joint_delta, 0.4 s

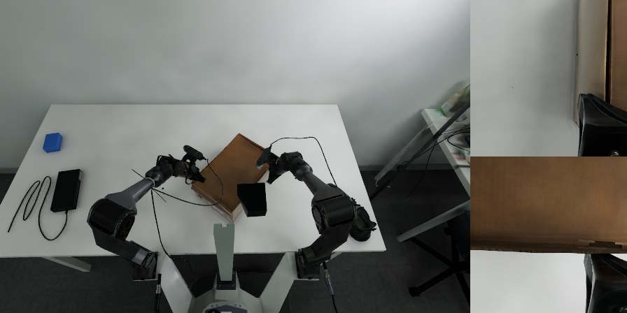R joints 17 89 -58 6 38 -46, 348 -192 103, 35 11 -93, 81 -54 24, 0. L joints -29 86 -56 -7 35 14, 325 127 118, 38 -26 -89, -57 -82 0, 0. Camera -191 -11 1037, 55 -2 -84, 0 -100 2

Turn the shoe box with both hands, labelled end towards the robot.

R499594367505541541500 L398436581558514376500
